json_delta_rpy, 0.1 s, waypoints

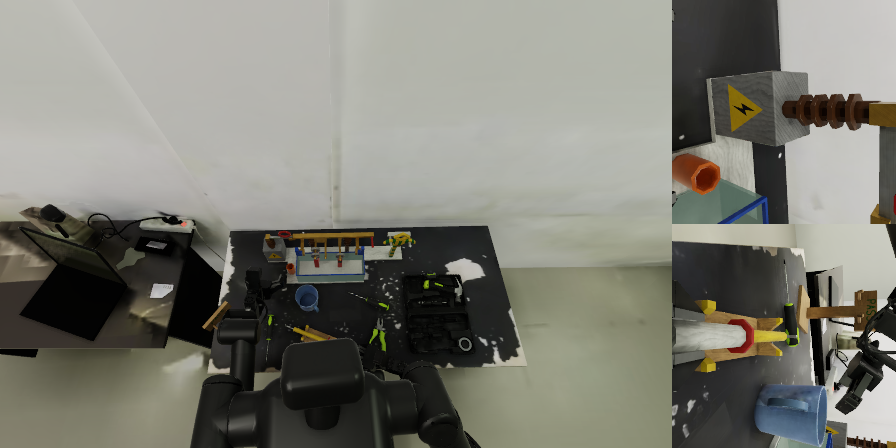R 170 -76 35, 39 88 -26, 92 -40 0, 22. L 463 216 107, 80 -14 -58, -15 -99 3, 107. Camera 44 -28 1300, 46 -3 -89, -6 -100 0

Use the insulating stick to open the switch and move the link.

{"right": {"position": {"x": 0.6, "y": 0.3, "z": 15.6}, "rotation": {"roll": 0.0, "pitch": 0.0, "yaw": -0.5}, "grip": 0.00}}
